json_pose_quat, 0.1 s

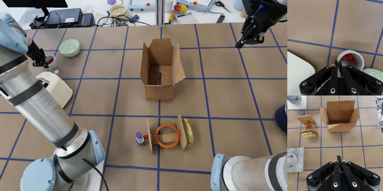R 486 -301 312, 1 26 -97, 100 -3 0, 0. L 593 674 75, 0 0 -100, 99 17 0, 8. Camera 1 -2 775, 49 10 -87, 6 -100 -8
{"right": {"position": [0.486, -0.301, 0.312], "rotation": [0.091, -0.710, -0.692, -0.092], "gripper": 0.000}, "left": {"position": [0.593, 0.674, 0.075], "rotation": [0.001, 0.644, 0.765, 0.001], "gripper": 0.008}}

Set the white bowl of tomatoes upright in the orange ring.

{"left": {"position": [0.593, 0.675, 0.082], "rotation": [0.001, 0.644, 0.765, 0.003], "gripper": 0.000}}
